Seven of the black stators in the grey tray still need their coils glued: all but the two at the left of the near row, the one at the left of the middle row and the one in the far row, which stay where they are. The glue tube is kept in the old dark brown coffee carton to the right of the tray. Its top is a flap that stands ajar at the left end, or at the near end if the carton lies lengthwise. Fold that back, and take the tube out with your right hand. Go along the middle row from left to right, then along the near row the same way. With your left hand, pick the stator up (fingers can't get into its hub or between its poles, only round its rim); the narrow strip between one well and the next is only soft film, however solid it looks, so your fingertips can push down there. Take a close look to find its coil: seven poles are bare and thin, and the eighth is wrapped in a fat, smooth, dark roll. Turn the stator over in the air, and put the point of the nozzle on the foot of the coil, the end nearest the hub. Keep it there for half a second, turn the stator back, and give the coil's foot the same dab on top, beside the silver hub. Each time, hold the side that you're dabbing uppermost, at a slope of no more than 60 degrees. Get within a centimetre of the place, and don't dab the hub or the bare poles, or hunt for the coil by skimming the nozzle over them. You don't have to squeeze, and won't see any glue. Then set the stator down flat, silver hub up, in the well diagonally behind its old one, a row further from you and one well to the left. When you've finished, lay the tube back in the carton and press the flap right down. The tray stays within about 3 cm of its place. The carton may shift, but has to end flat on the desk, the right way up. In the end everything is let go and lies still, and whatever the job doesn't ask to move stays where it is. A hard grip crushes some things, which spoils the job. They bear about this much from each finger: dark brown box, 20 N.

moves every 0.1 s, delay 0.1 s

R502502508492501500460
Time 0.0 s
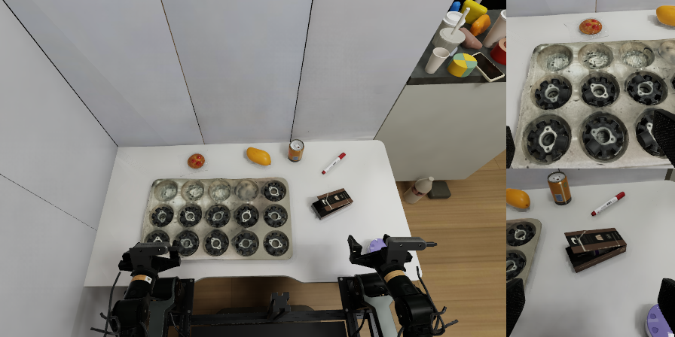C560 R578701308491555583599510504100 L425709309490557581599505509100

R505503516484502500460
R505504523480503498460
R506504527479504496460
R504506531481503493460
R501507533482503492465
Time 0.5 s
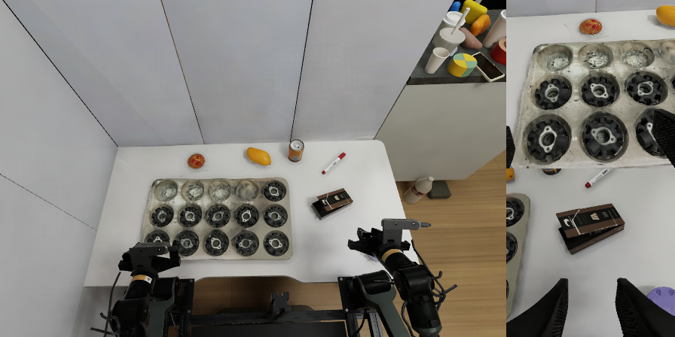C560 R579705317495577564600508498018 L425709309490557581599505509100

R497510536484502490481
R493512537485503488500
R490515537487502487500
R488516536489501486500
R485518534491500486500
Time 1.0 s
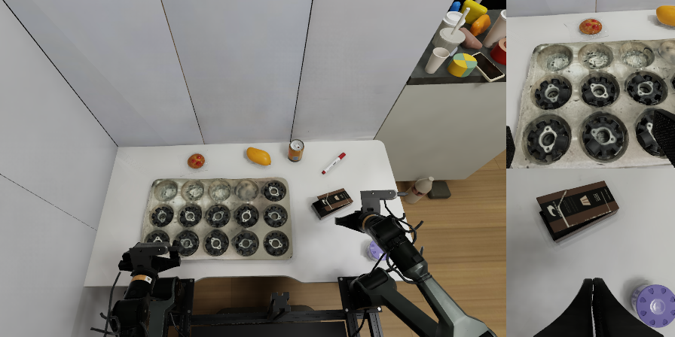C560 R575712330509590543600491497000 L425709309490557581599505509100

R483519533493499486500
R481522531494498486500
R479523529495497486500
R478525526497497486500
R478525524498496487500
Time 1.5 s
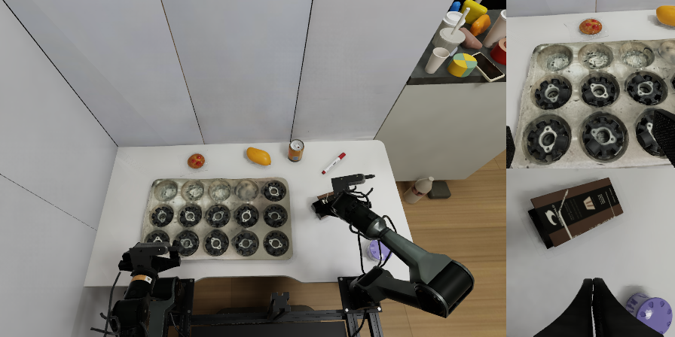C560 R566723341527591532596471501000 L425709309490557581599505509100

R477527521499496487500
R476528520499495487500
R484518514500497491500
R486516512501496493500
R487516510501496493500
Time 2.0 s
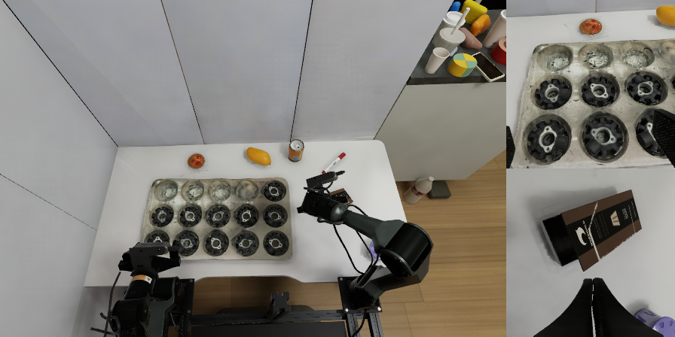C560 R557733347538587531590458507000 L425709309490557581599505509100

R487518510500496492500
R490512508501497495500
R492510507501497496500
R493509506501498496500
R492509506501498496500
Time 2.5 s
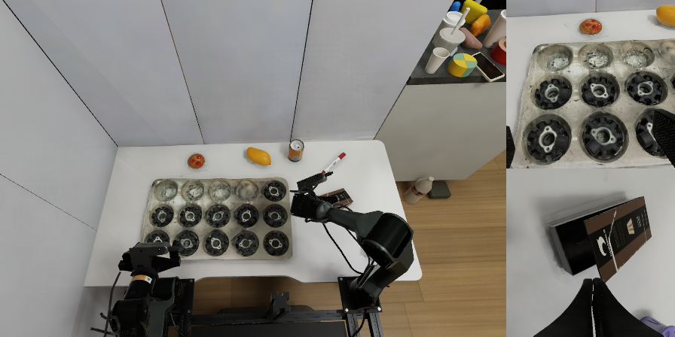C560 R553740348543584532587451511000 L425709309490557581599505509100

R493508505501498496500
R494507505501497496500
R495507505501497496500
R495507505501498496500
R495506505501498497500
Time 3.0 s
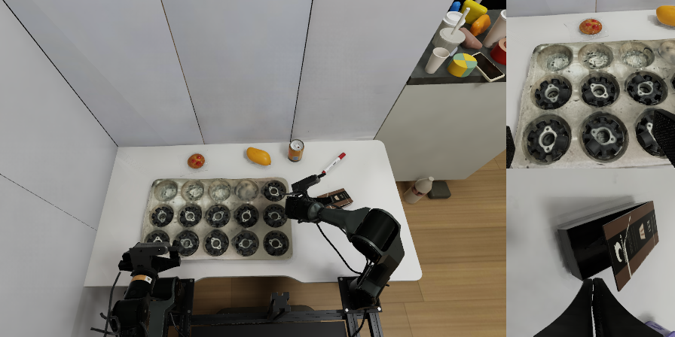C560 R551743349546583533584448513000 L425709309490557581599505509100

R497503504501498498500
R499501503
R500500503
R500500503
R500500503
R500500503
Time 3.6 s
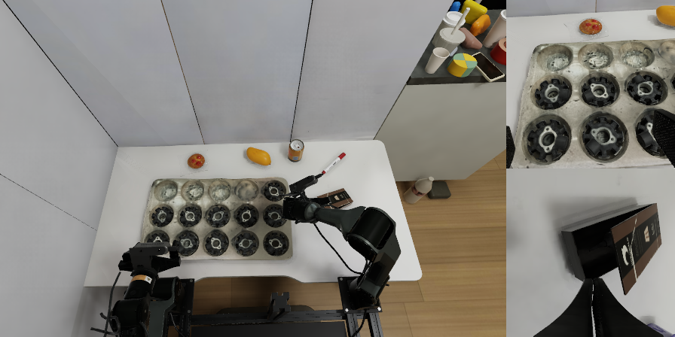C560 R550744349547582533584447513000 L425709309490557581599505509100

R500500502
hold
hold
hold
hold
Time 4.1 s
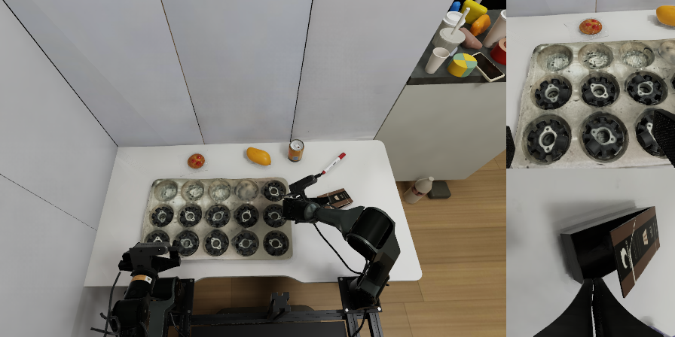C560 R550744350547581534583446514000 L425709309490557581599505509100

R504513504499497498500
R508526507497493496500
R516533508496491496500
R524533508495492496500
R530521510497497498500
R532511512
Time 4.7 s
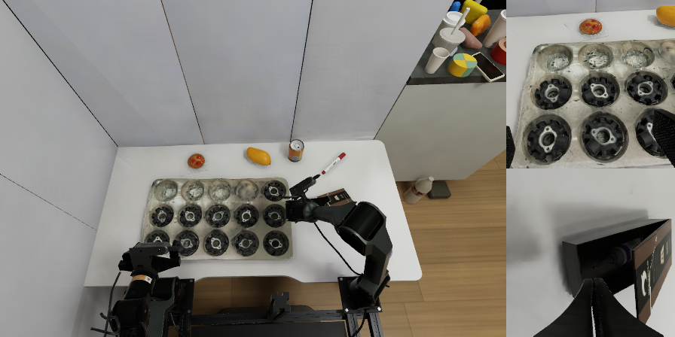C560 R555755354547581536579444524000 L425709309490557581599505509100

R528494510502507504500
R523483507505513508500
R518474505507517511500
R516472502507519513500
R516473502506520513500
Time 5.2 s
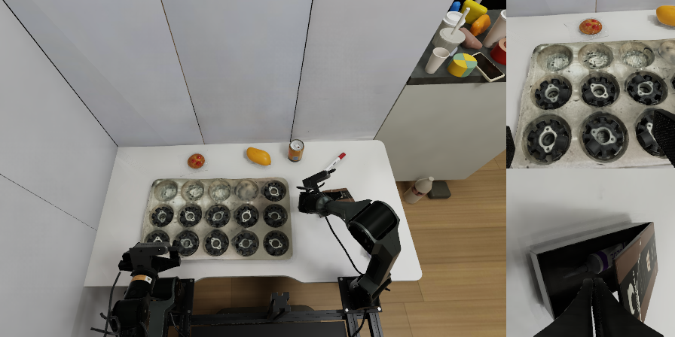C560 R564749358543583535587451508000 L425709309490557581599505509100

R516474503506521514500
R518475504506521513500
R520476505506521513500
R521478505506521512500
R522479505506521512500
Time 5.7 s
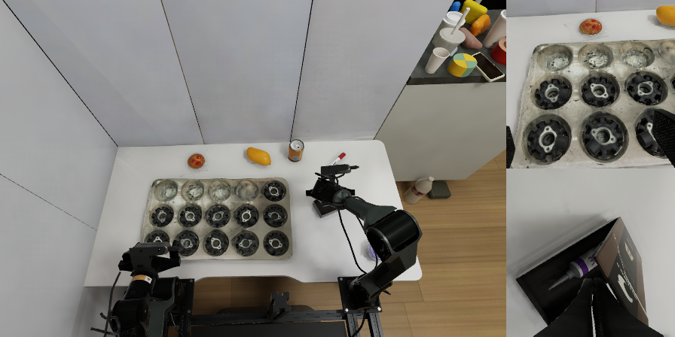C560 R571739362536588532593469479000 L425709309490557581599505509100

R522481506505521512500
R523483507505522512500
R524485507505522513500
R525486507505522513500
R525487508505521512500 L501501512495501499500
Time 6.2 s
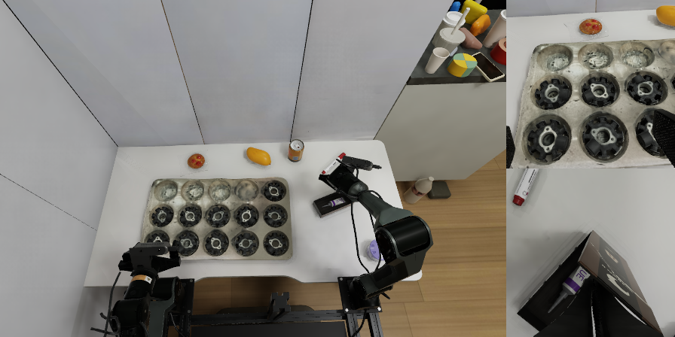C560 R581732367531591528586486450000 L425709309490557581599505509100

R524489510505521512500 L501503525490501499500
R524492511505521513500 L502505535487501498500
R525495511504521513500 L503505540488501498500
R527499511503521513500 L504508541488501498500
R527502512503521513500 L505512540488501499500
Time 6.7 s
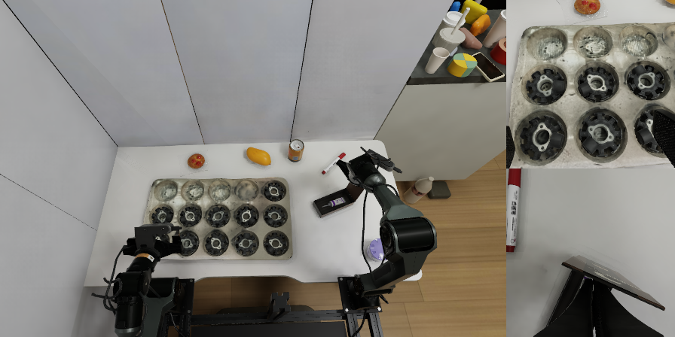C560 R593729372525594525568502426000 L426713321492573568600504507100

R528505513503521512500 L506516538489502499500
R528508515503521512500 L506519537489502499500
R530511516504521513500 L506523535490502499500
R531513516504521513500 L507525533490501499500
R510515507500513511530 L508528530490501498500
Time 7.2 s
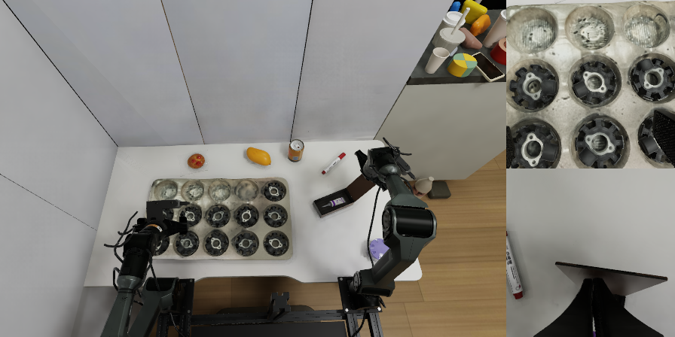C560 R607734378516596521540513409005 L427725335494586551600505504100

R487517499497504509530 L509529528490501498500
R472517493495499508519 L509532525491501499500
R466519488493497508500 L510533523491501499500
R464520484491497508500 L510536520491501499500
R465521481490497507500 L509535518492501499500
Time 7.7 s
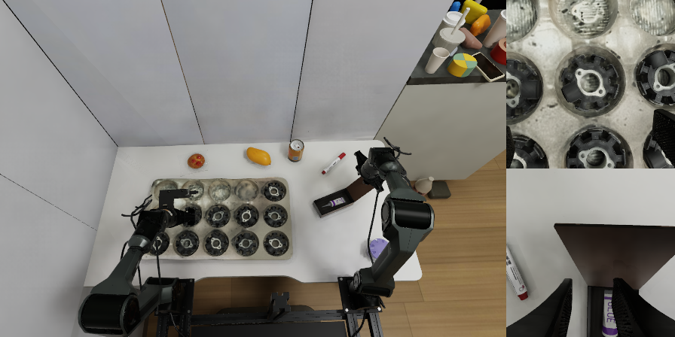C560 R599740377508598517539512409028 L430740342496593537600504502100

R475514484492498505500 L506523513495501499500
R478513483492498505500 L506521511496501500500
R480512484493498505500 L506520510497501500500
R479512483493498505500 L506522509497501500500
R484510486494499504500 L504515508
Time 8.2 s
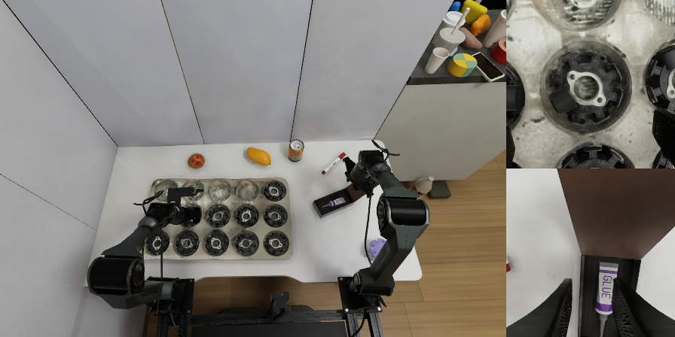C560 R591745372503600509542507410028 L432751345497596529600503501100

R485508487494499504500 L504512507499500500500
R486507487494499503500 L503510506
R487507487495499503500 L503509506
R489507487495499503500 L503508506
R489507488495500503500 L503508505
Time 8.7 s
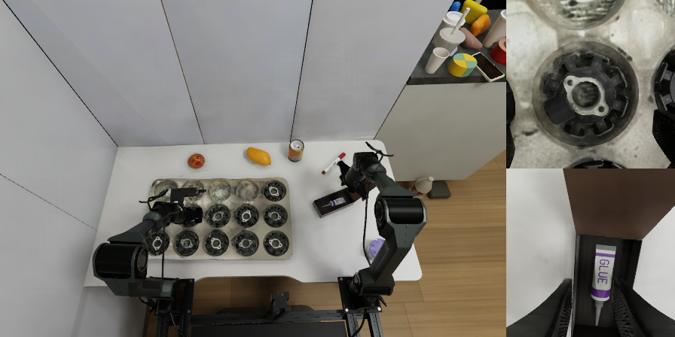C560 R586747370501600505544504410028 L432755347496596528600504501100

R489506488495500503500 L503508504500501499500
R489506488495500503500 L503508503
R491505489496500503500 L502507502
R493504490496500502500 L501505501
R495503491497500502500 L501503501
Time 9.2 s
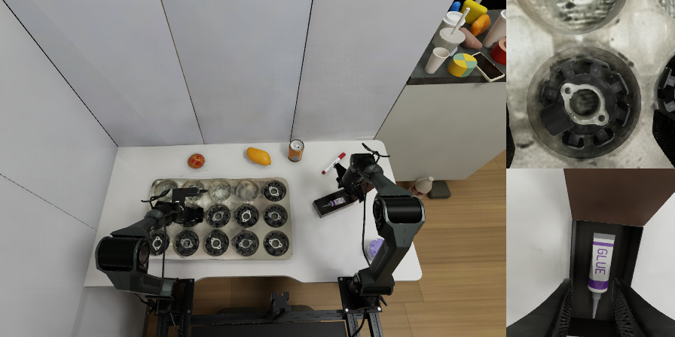C560 R584748368500600502545502411028 L432757348497596528600503500100

R496503492497500502500 L501503500
R497502493497501502500 L501503500
R496502493497501502500 L500502500
R497502494
R498501496
